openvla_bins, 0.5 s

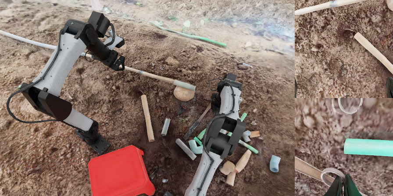R 368 60 894, 11 43 89, -13 90 -42, 6. L -150 -157 739, 28 24 93, 81 47 -36, 98. Camera 1186, 0 -57 -82

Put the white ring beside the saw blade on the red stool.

128 136 138 124 125 130 0 128 128 128 128 128 128 255
